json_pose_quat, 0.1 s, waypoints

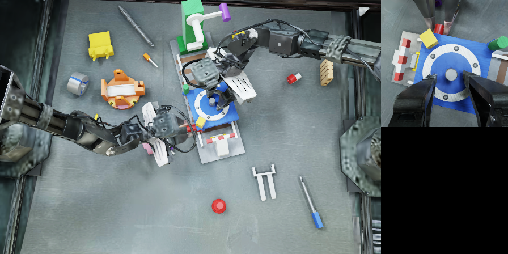R 105 -43 80, -40 36 -84, 83 54 -17, 33. L 41 18 36, 31 -81 -50, 94 33 6, 16. Camera -184 7 948, 25 1 -97, 5 -100 1
{"right": {"position": [0.105, -0.043, 0.080], "rotation": [0.277, -0.478, -0.831, -0.060], "gripper": 0.033}, "left": {"position": [0.041, 0.018, 0.036], "rotation": [0.421, 0.513, 0.699, -0.268], "gripper": 0.016}}

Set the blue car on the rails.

{"right": {"position": [0.105, -0.058, 0.114], "rotation": [0.279, -0.478, -0.830, -0.069], "gripper": 0.040}, "left": {"position": [0.041, 0.015, 0.043], "rotation": [0.426, 0.509, 0.697, -0.272], "gripper": 0.000}}
